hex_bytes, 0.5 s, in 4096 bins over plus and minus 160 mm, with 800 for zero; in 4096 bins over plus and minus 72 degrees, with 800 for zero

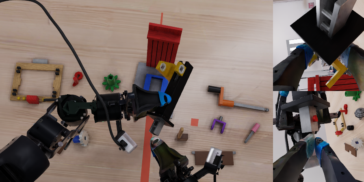R 38 733 146, -51 18 84, 9 98 -15, 0. L 64 726 233, 99 5 12, -6 99 8, 34. Camera 909, 0 94 33, 100 0 0

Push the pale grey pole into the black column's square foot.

8A47D88727FF7F97FCFFF7EF7FD7FD7FE7F87FDFFF
